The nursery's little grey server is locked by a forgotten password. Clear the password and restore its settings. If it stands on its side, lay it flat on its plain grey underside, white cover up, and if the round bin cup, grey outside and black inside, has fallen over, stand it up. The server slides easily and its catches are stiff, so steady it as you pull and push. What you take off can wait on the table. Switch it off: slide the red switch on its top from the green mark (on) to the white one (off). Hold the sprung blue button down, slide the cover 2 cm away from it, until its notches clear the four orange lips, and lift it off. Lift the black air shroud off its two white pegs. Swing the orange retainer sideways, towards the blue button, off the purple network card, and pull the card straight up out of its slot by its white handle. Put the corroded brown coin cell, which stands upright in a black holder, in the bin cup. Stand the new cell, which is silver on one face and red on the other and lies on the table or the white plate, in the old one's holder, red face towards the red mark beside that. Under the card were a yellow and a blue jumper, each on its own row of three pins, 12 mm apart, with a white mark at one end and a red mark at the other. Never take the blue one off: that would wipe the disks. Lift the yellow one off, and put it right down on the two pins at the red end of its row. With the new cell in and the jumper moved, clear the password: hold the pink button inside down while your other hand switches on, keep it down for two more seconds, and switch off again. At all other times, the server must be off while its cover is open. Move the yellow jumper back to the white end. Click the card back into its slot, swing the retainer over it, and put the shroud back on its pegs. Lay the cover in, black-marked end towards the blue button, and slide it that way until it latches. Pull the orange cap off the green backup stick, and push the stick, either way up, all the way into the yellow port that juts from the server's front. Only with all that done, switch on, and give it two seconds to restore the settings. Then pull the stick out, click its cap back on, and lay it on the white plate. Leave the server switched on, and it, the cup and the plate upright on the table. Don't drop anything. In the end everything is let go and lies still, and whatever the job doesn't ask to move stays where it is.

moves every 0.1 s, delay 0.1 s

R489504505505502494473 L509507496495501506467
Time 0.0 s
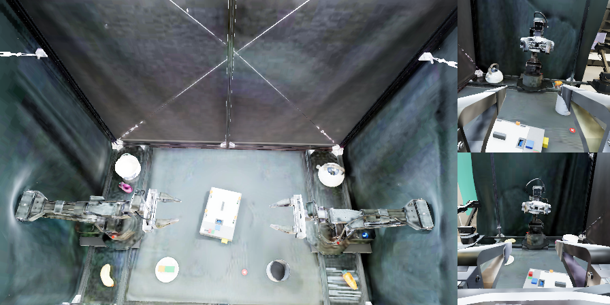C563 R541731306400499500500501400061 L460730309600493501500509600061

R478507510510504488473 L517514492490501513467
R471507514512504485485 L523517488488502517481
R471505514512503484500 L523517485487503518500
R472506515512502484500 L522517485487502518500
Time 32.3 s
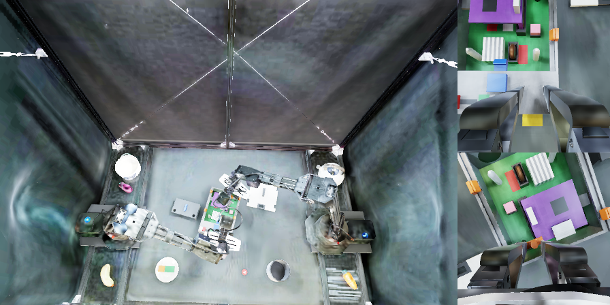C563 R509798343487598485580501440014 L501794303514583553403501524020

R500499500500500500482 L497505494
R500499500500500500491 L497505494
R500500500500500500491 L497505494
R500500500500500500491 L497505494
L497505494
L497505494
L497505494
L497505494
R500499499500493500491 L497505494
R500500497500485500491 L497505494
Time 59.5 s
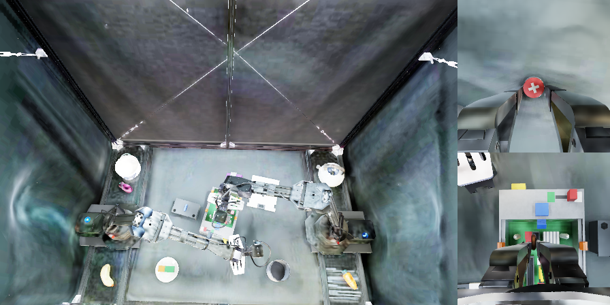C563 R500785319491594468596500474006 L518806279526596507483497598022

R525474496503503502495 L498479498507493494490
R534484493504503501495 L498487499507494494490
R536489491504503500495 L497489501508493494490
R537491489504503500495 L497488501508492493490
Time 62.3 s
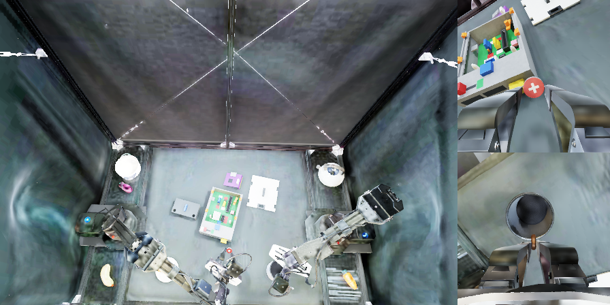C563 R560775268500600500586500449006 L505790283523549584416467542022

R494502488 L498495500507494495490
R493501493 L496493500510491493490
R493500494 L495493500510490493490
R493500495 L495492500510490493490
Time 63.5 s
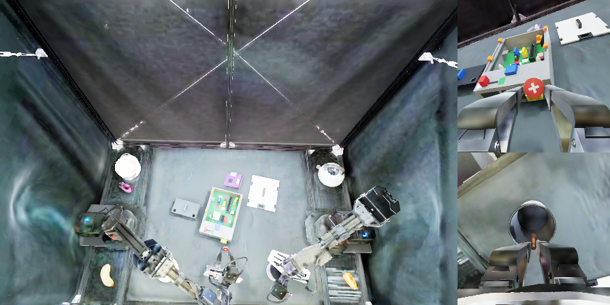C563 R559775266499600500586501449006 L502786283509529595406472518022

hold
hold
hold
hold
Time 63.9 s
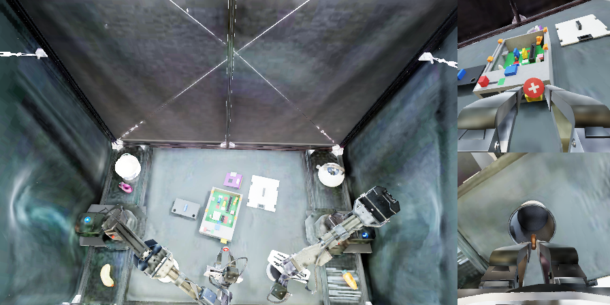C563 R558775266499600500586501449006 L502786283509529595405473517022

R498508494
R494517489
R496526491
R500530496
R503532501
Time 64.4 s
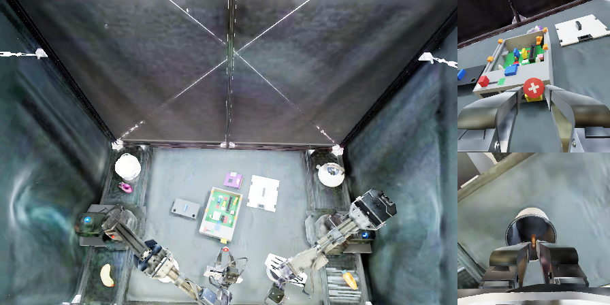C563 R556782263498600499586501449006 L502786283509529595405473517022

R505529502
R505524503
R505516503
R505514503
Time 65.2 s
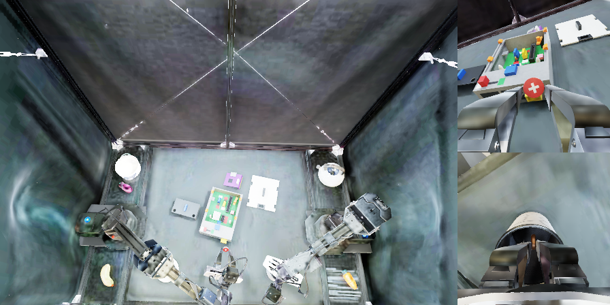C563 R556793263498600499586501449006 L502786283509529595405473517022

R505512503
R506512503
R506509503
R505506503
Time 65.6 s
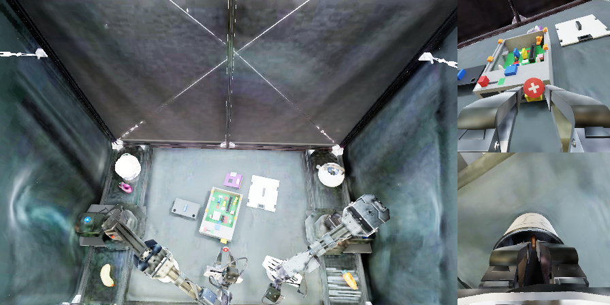C563 R556796263498600499586501449006 L502786283509529595405473517022

R505505503
R506504503
R505503503
R505503503
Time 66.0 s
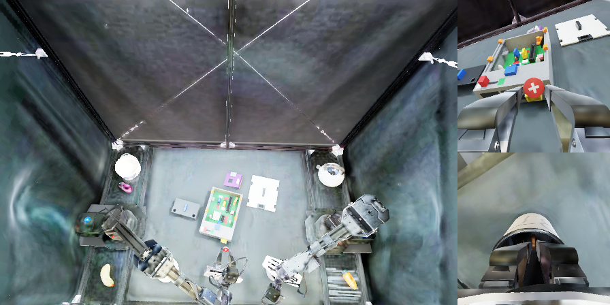C563 R557796263498600499586501449006 L502786283509529595405473517022

R504502502
R503501501
hold
hold
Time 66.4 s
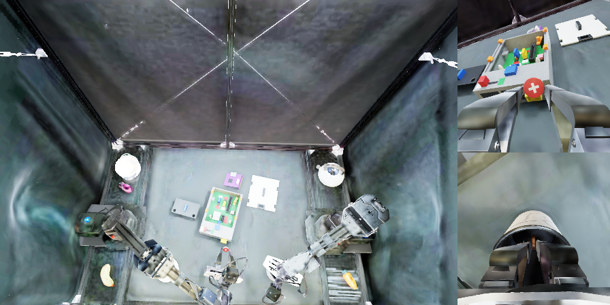C563 R557797263499600500586501449006 L502786283509529595405473517022

hold
hold
R500500501500501500514
R500500501500501500513
R499499500500500500509
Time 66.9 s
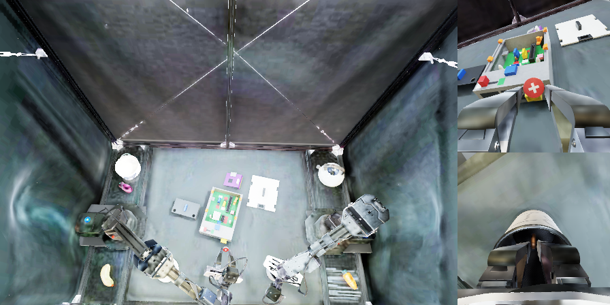C563 R558797263499600500586501449017 L502786283509529595405473517022

hold
hold
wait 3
R499484500
R499469500
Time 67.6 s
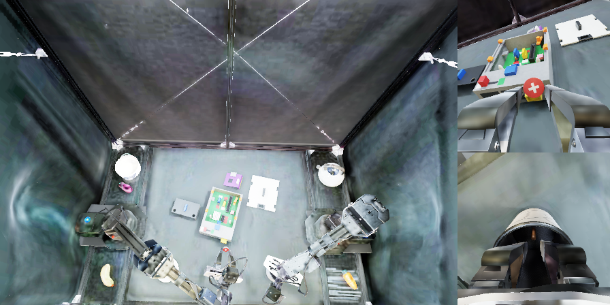C563 R558796264500600501586500449017 L502786283509529595405473517022

R498472499
R497469498
R497464499
R497470498
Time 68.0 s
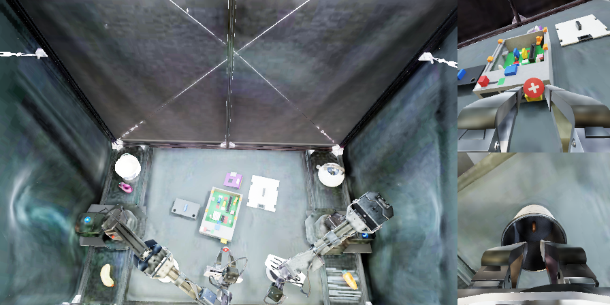C563 R558785264500600501586500449017 L502786283509529595405473517022

R495470499498502501500
R493467501497503501500
R483473505494509501500
R475483509491514501500
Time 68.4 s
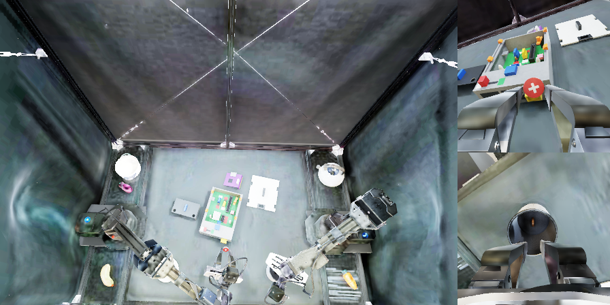C563 R556776264500600499584499446017 L502786283509529595405473517022

R469491511489518502500
R466495512488519502500
R465498511488520501500
R464500511488520501500
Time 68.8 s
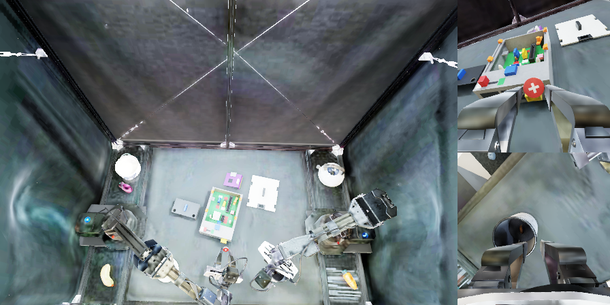C563 R546774269497599486569492428017 L502786283509529595405473517022

R464501511488520501500
R464502512488520501500
R464503512488521501500
R464504512487521501500
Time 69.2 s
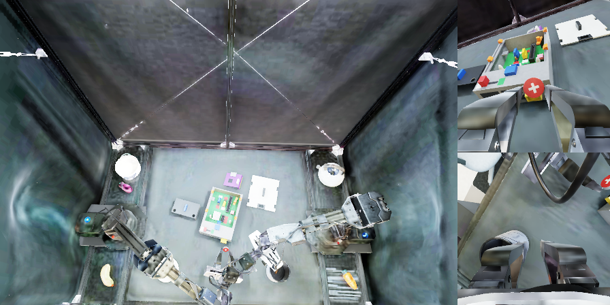C563 R534775274492596474551481416017 L502786283509529595405473517022

R463504512487520501500
R463504513488520501500
R463503513488521501500
R463503512488521502500
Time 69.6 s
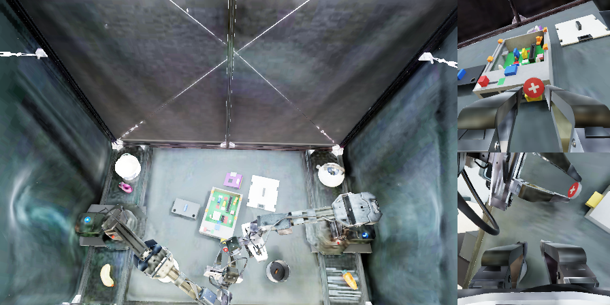C563 R523777278484592463529469409017 L502786283509529595405473517022

R465502512488519502500
R469502511490516501500
R474501509492514501500
R482499505495509502500
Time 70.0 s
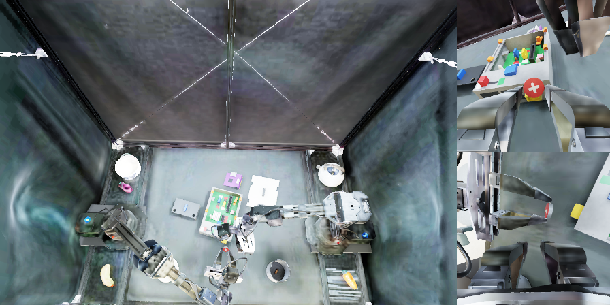C563 R513779282476587457510458410017 L502786283509529595405473517022

R485498504495507502500
R485498504496507502500
R485498506496507501500
R486499506496507501500
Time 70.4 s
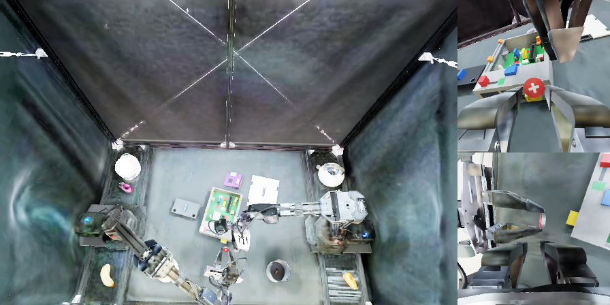C563 R509780284472585455503454411017 L502786283509529595405473517022

R488498504496506501500
R487498504497506502500
R487497505497506502500
R490498504497504501500
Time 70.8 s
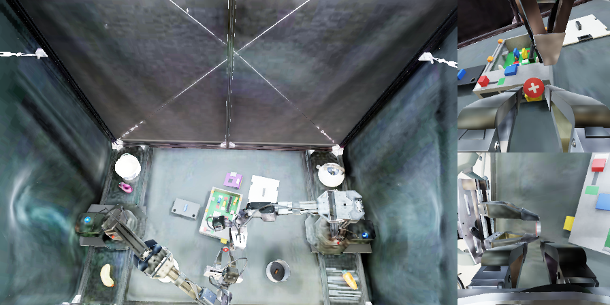C563 R506780284469583454499451413017 L502786283509529595405473517022

R493497503498503501500
R494497502
R495497501
R495497501
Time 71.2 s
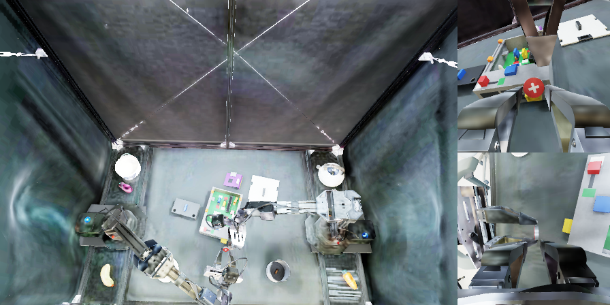C563 R505780285469583453497450413017 L502786283509529595405473517022

R496496501
R497497502
R498498501
hold
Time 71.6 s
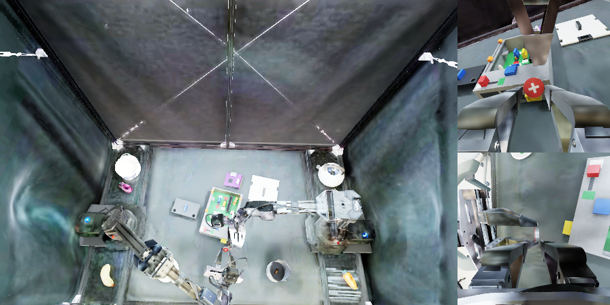C563 R505780285468582453497450414017 L502786283509529595405473517022

hold
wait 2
R498504499500500500505
R497508498500499500505
R497510498
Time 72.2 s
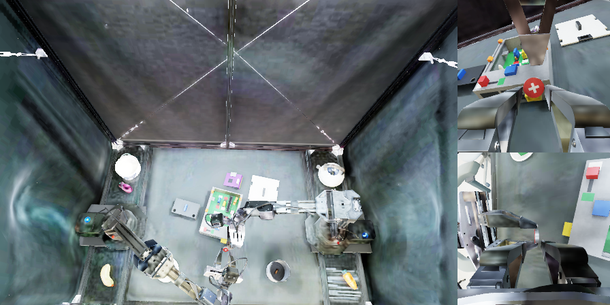C563 R504781285467582453496449414021 L502786283509529595405473517022

R498507498
R498507497
R498507496
R498507494
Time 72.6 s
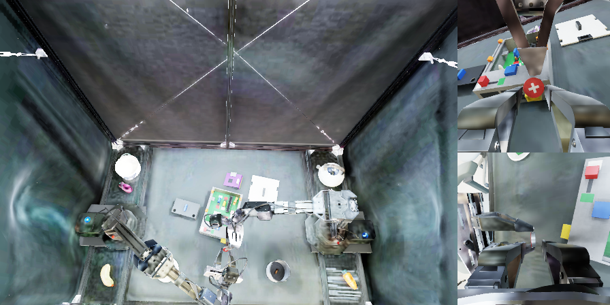C563 R503783285467582453495449414022 L502786283509529595405473517022

R499507493
R500504494
R500502495
R501501496
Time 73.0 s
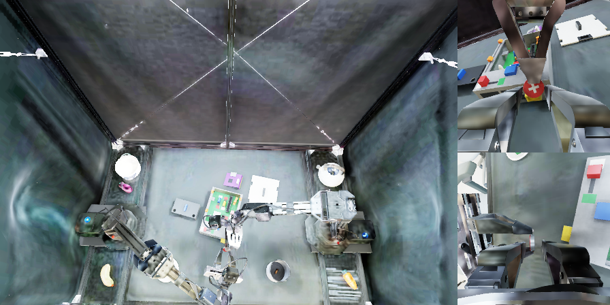C563 R502785284467582453496449414022 L502786283509529595405473517022

R501500496
R502501496
R501501496
R501501497
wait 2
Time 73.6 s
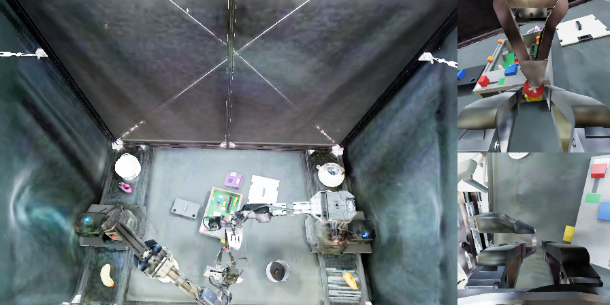C563 R502785284468582453497450414022 L502786283509529595405473517022

hold
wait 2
R500500500500500500478
R500500501500500500478
R500500501500500500491
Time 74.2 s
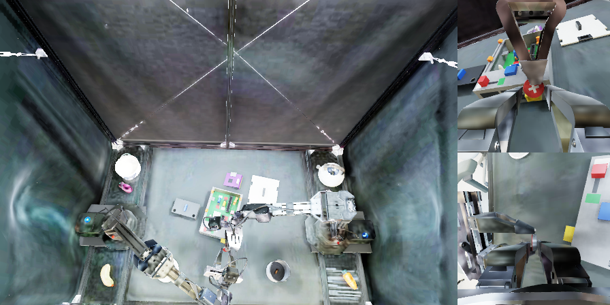C563 R502785284468582453497450414006 L502786283509529595405473518022

R500500500500500500495
R500500500500500500495
R500500500500500500495
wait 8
L500500499500501500514
L500500500500500500513
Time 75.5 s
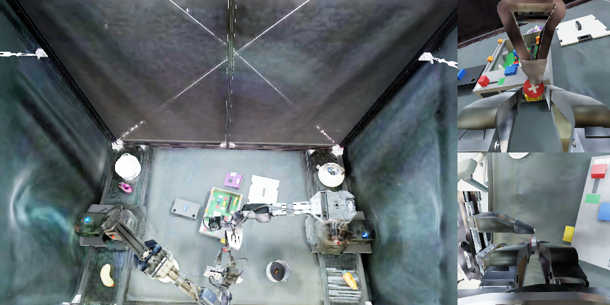C563 R502785284468582453497450414006 L502786283510529595405473518029

L500500500500500500508
hold
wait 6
R500500503501498501495
R500499505502495502495
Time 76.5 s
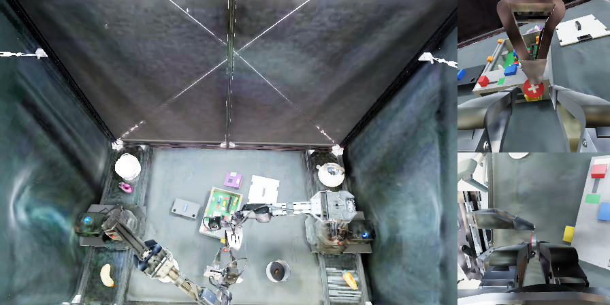C563 R502785284468582453498450413006 L502786283510529595405473518034

R499499512504489503495
R497499517505485504495
R497499521506484505495 L499498491
R497499522506484505495 L498495482
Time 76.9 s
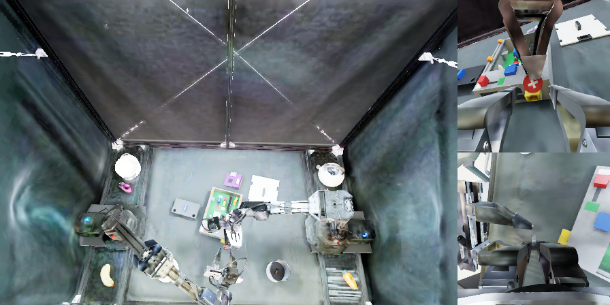C563 R502785287472583452516455412006 L502786283509529595405473517034

R497498520506484505495 L493494481496501500500
R497497520506484505495 L488495485492501499500
R497498520507483505495 L482496499485500498500
R497498521507483505495 L478495510480499497500
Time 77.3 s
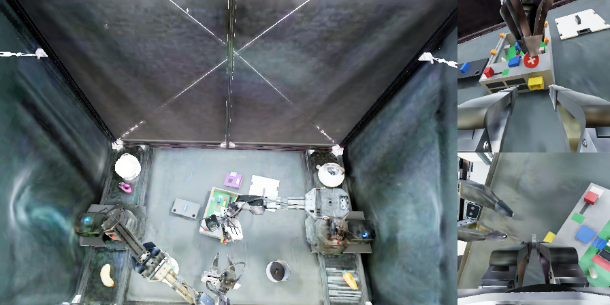C563 R501784293476585453537464415006 L498786278509536593405475519034

R496497520506483505495 L476495516478499497500
R497498520506484505495 L475497519477498497500
R497498521506484505495 L475498520477498497500
R498498521506484505495 L475499520477498497500
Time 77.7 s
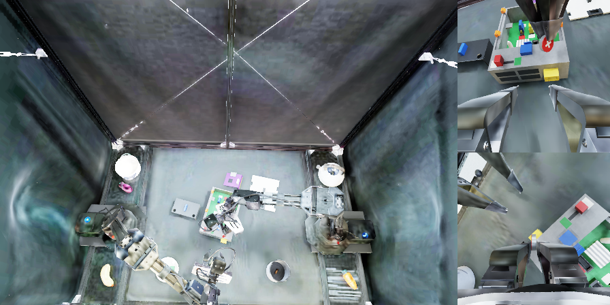C563 R500784299481588456558473423006 L489785283511559580404485524034

R497497521506484505495 L474500520478498497500
R498497520506484505495 L474501519478498497500
R498497520506484505495 L474501519477498497500
R498497520506484505495 L474502519477498497500
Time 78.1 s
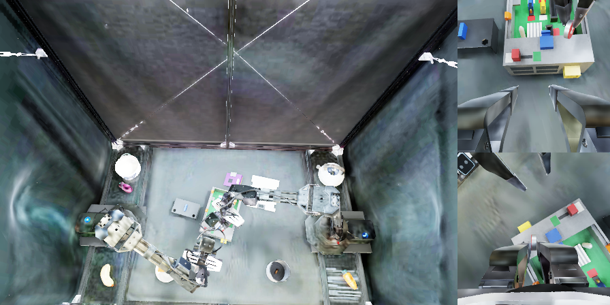C563 R499783305484590459575483436006 L480784289513578561403496526034

R497498520506485505495 L483502513486498499500
R498499518506486505495 L492503506494499500500
R498499519506486505495 L497504501
R498499520506485505495 L498504500
